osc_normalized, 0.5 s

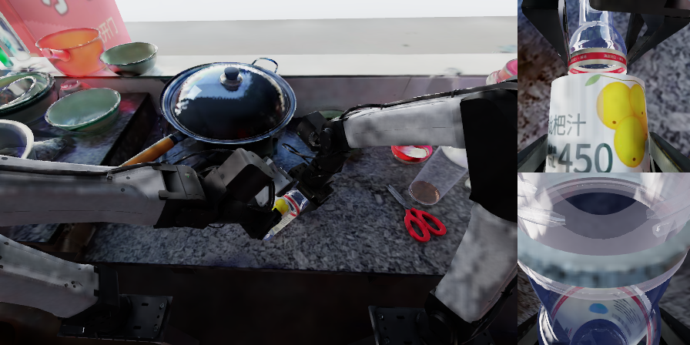R 265 -60 55, -12 42 -90, -69 -69 -23, 64. L 201 7 115, 45 -45 -77, -74 -67 -4, 60. Camera -79 0 566, 65 5 -75, 5 -100 -3

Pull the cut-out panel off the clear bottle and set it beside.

[0.000, -0.006, 0.011, -0.005, -0.020, -0.001, -0.16, 0.001, -0.003, -0.002, 0.008, 0.007, 0.006, -0.11]
